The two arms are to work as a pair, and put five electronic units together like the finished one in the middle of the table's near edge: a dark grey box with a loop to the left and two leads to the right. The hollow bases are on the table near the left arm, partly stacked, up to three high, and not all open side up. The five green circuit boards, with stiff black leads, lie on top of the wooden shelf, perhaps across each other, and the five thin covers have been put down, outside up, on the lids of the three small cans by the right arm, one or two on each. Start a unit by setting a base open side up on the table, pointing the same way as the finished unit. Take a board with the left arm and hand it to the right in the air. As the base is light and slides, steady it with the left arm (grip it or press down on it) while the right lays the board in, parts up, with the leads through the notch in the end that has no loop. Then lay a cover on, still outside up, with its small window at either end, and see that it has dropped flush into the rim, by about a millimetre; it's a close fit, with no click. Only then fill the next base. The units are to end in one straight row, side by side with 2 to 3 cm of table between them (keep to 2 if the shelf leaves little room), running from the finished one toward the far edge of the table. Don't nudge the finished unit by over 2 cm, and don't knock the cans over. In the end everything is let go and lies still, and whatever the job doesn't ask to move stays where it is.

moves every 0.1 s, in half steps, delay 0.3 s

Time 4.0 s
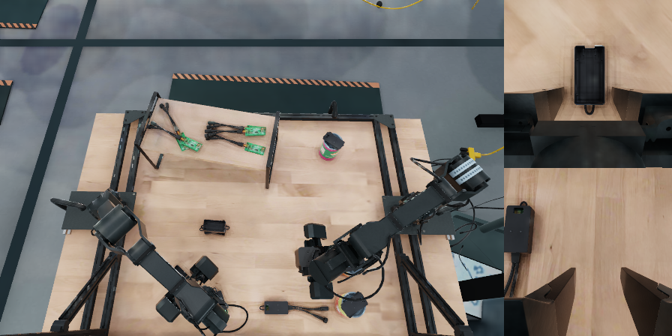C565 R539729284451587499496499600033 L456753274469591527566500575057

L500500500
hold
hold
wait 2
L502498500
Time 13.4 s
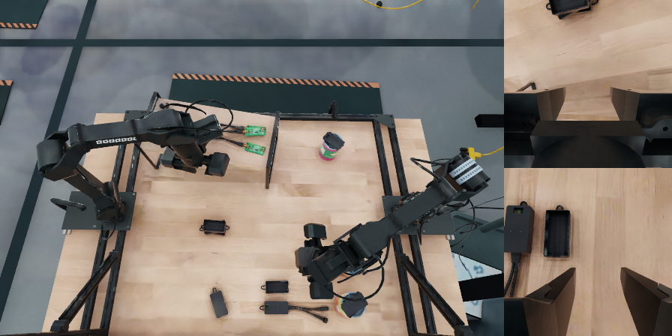C565 R539729284451587499496499600033 L469715347520598494403520516053

L465478554476408505500
L467482548478418505500
L472484545480426505500
L474486541480432503500
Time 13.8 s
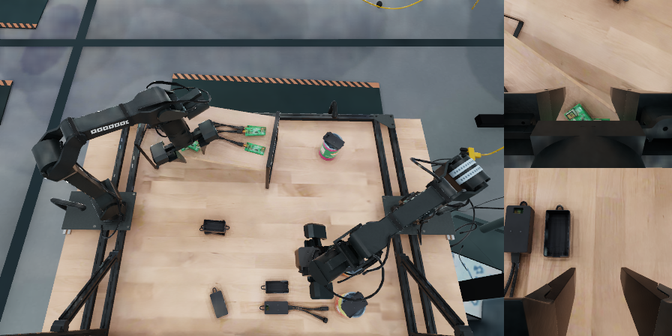C565 R539729284451587499496499600033 L462711358521597491414514451053

L474486539482434503500
L483492521488460503500
L494498508496488502500
hold
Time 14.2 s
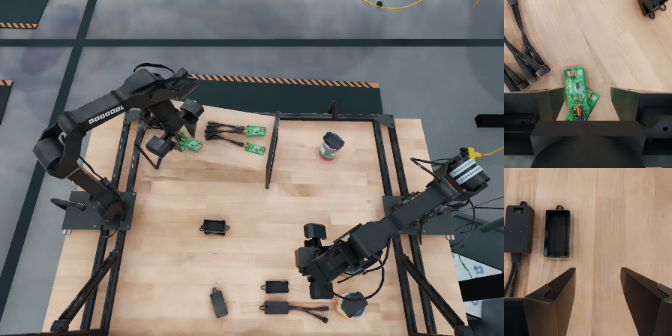C565 R539729284451587499496499600033 L457708366524597489444504417053

hold
hold
hold
hold
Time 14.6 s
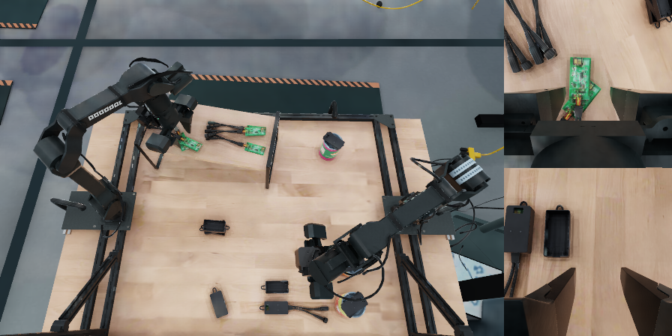C565 R539729284451587499496499600033 L455707368524596488459499409053

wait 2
L518512501
L534522502
L538528500
L530530500
L516530501
L508526500
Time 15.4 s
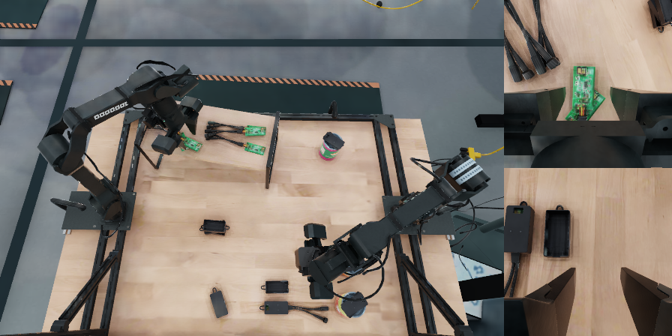C565 R539729284451587499496499600033 L459710368525596488459499409053

L502524500
L500524500
L498514500
L498506500
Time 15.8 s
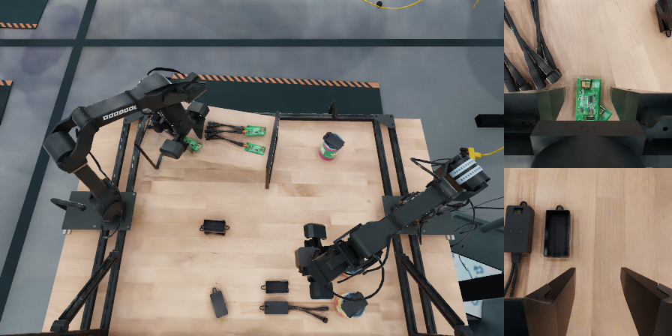C565 R539729284451587499496499600033 L462715368525596488459499409053

L498506498
L500504500
L498504500
L498506498
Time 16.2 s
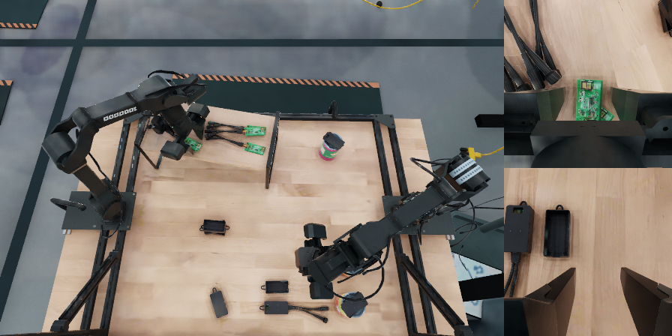C565 R539730284451587499496499600033 L462717369526596489459500409054

L500506498
L498506498
L498506498500500502460
L498506498500500502460
L500500500500500500500
L500500500500500500513
L498502500500500502513
L500504500500500502511
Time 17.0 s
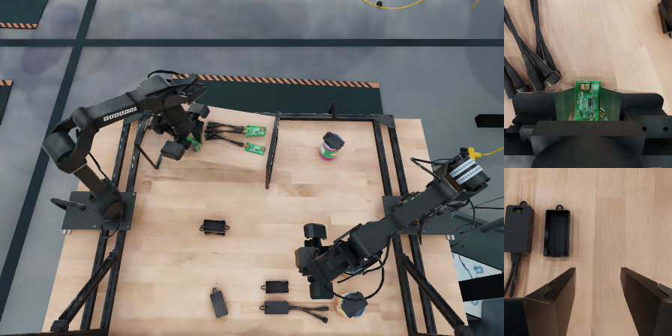C565 R539730284451587499496499600033 L463716368526596489460500409030

hold
hold
hold
L498500498
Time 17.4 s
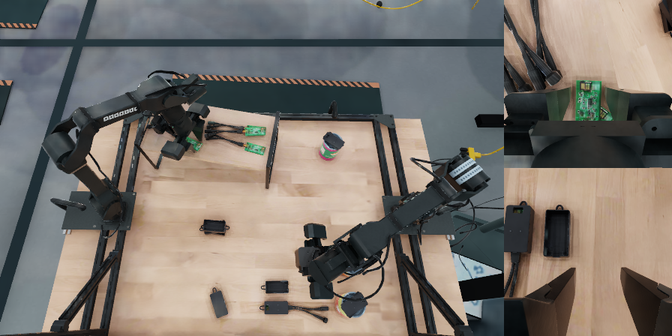C565 R539730284451587499496499600033 L463716369526596489459501409041

hold
L498500500498500500460
L500498500500500500460
L500500500500500500472
L500500502500500500472
L500500500500500500472
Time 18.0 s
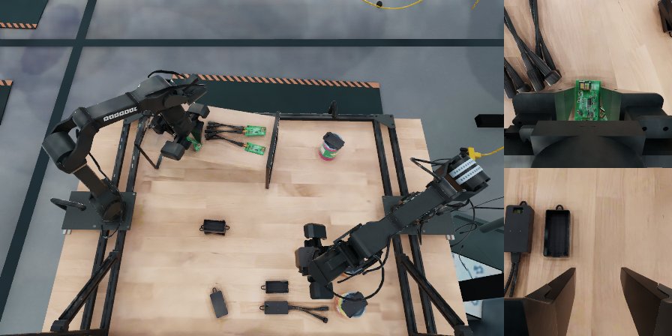C565 R539730284451587499496499600033 L462716368525596489460500409030

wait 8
L510496495
L521490491
L518484493
L512482495
L517464479502514502490
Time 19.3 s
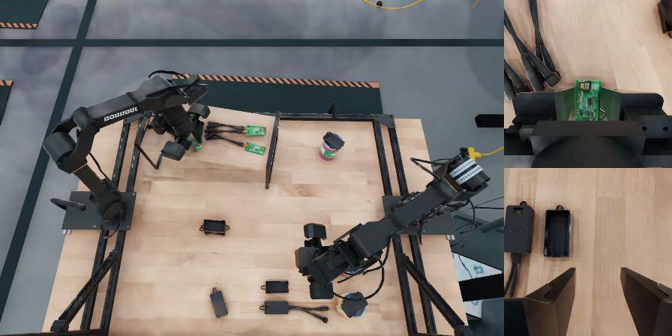C565 R539729284451587499496499600033 L463716368525596488459500409030

L526444459502530502490
L530458420504560502490
L530486393504586504490
L530500381506598504490
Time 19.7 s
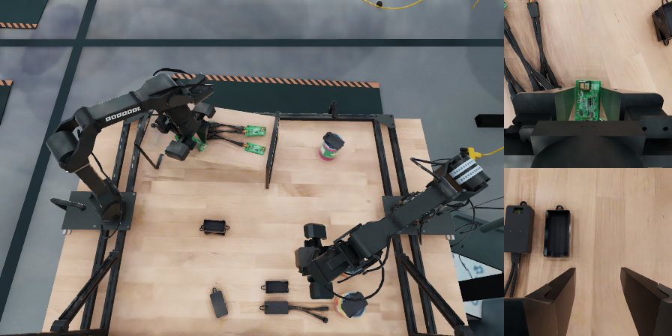C565 R539729284451587499496499600033 L468711365524596488454500411030

L528498383504598502490
L528500385502596500490
L528504385502598500490
L528520383500598500490
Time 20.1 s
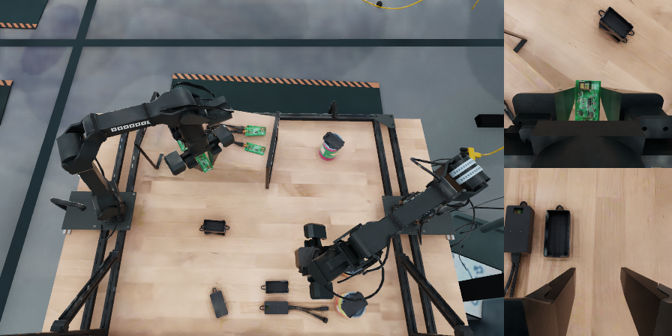C565 R539729284451587499496499600033 L473707344512597479413500451030

L530536385500596502490
L528562391498590502490
L525578399498586502490
L523600413498574502490
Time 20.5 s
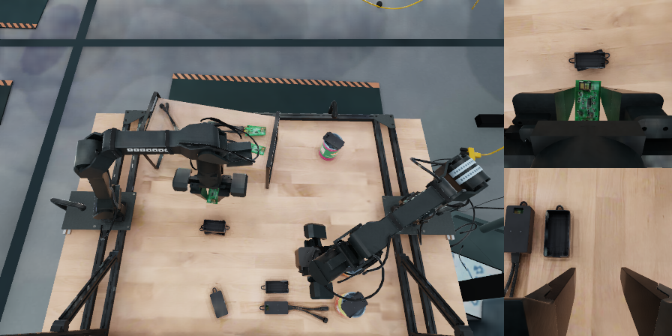C565 R539729284451587499496499600033 L479710320496597477401500516030

L522608423498566500490
L517598439498552500490
L515584451498542502490
L510558466498528502490
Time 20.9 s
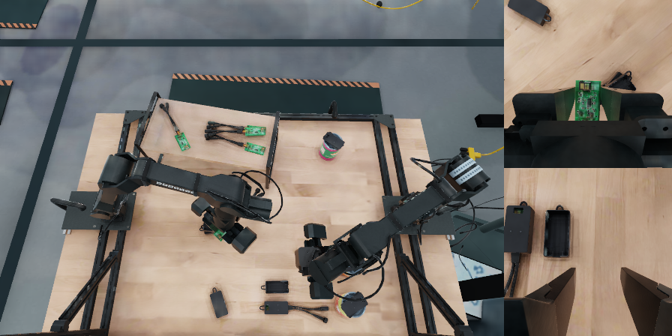C565 R539729284451587499496499600033 L483724302483597481423499564030

L507544478498518500490
L507538486498512500490
L505540488500510500490
L504536492
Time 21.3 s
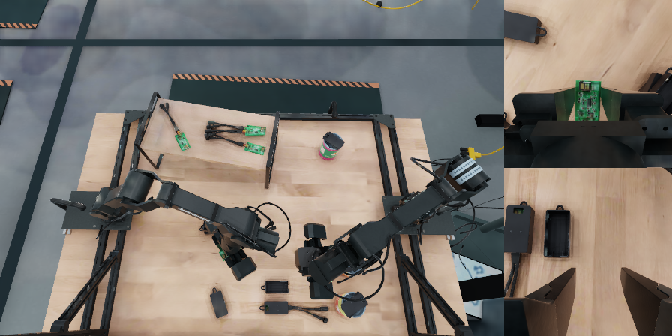C565 R539729284451587499496499600033 L486743292477596485446500584030

L500536498
L502520502
L502506500
L500500500500500500516
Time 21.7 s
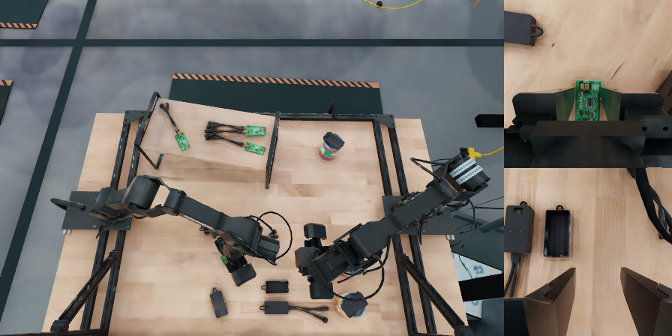C565 R539729284451587499496499600033 L486751290476596486451500587030

L502498500500500500516
L500500500500500500514
hold
hold
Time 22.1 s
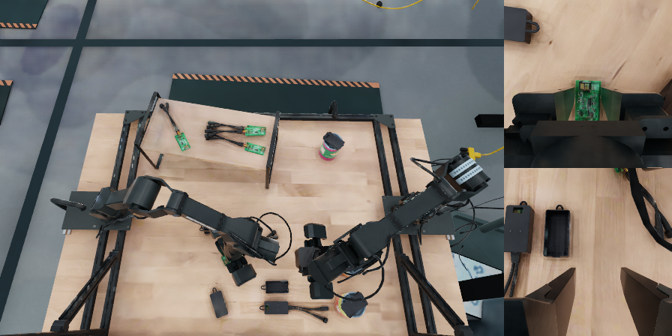C565 R539730284451587499496499600033 L487753290477596486450500587036

hold
hold
hold
hold
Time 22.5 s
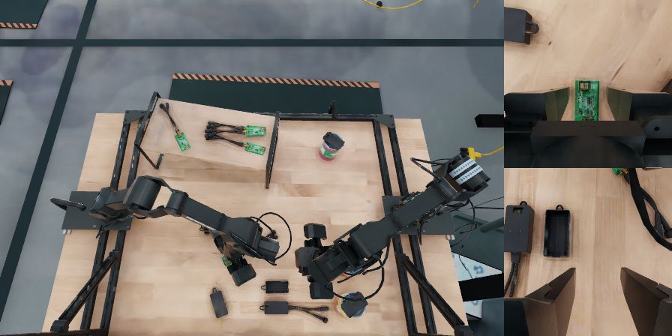C565 R539730284451587499496499600033 L486752290476596486451500587044

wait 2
L500498498
hold
L506498502511500481500
L510500505522498459500
L512504505527498451500
L510504505524498455500
L508500504522500459500
L510498503522500459500
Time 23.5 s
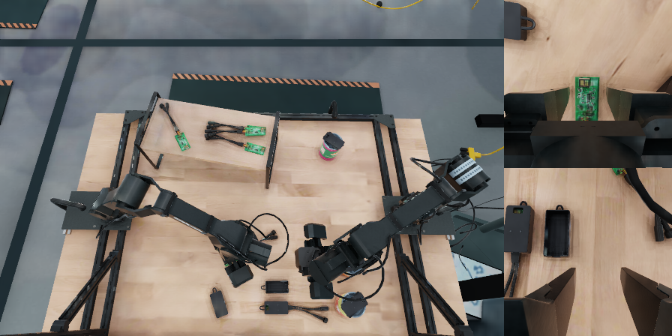C565 R539729284451587499496499600033 L487752290489599494451500587044

L510498505522498459500
L508498502522500461500
L506498504520500463500
L506498504520500461500
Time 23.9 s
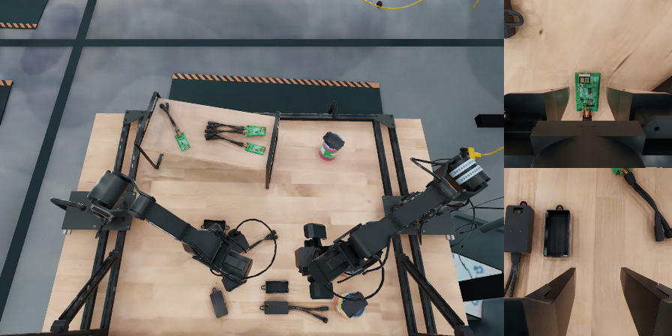C565 R539729284451587499496499600033 L489752291522597512451500587044

L504502502511498477500
L502510502504498492500
L500508502
L500508500
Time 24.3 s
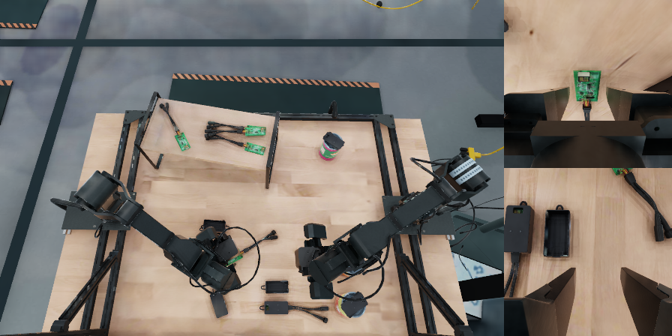C565 R539729284451587499496499600033 L491752292546585525451501587044

L498506500
hold
L498504502
L498504502
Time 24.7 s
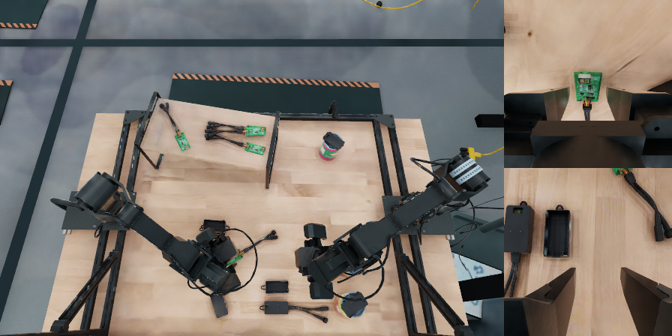C565 R539729284451587499496499600033 L491753292547584526451501587044

L500504500
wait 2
L498502500500500502460
L498504500500500502460
L500504500500500502469
L500502500500500500472
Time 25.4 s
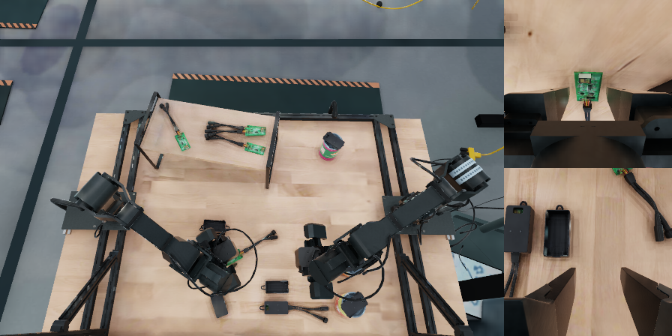C565 R539729284451587499496499600033 L491753292547584526450501587038

L500502500500500500472
L498504500500500502472
L496504500
hold
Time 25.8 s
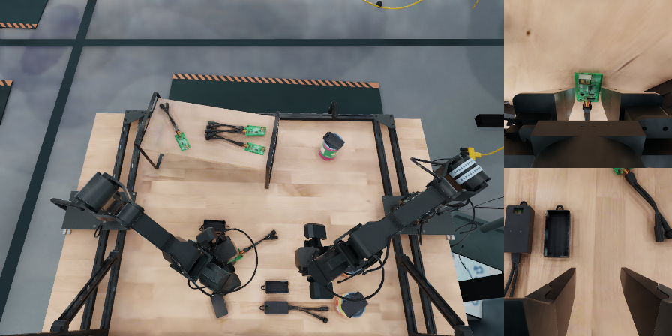C565 R539729284451587499496499600033 L491753293547584527450500587029

hold
hold
L498504500
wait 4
L500474498500502500490
L502446496
L532430468500536498490
L561430445502568496490
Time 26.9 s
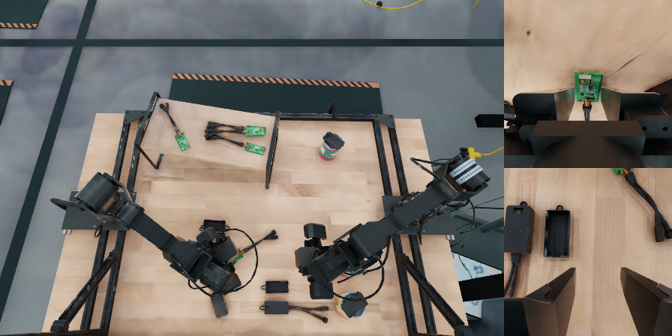C565 R539729284451587499496499600033 L491753293547584527450500587029

L597448447500568496490
L618466464500550498490
L615484488500524498490
L598494499500508498490
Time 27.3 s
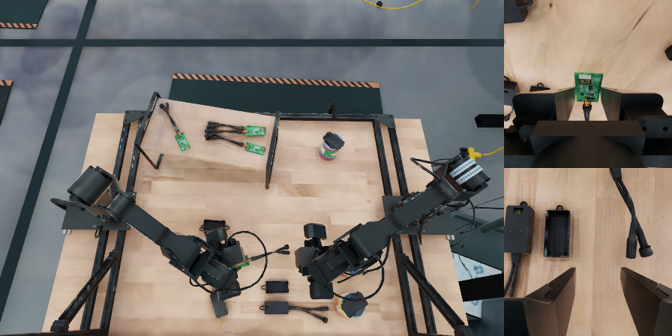C565 R539729284451587499496499600033 L499741286552584512478500598029

L568498502
L550498503
L526498501
L510498501
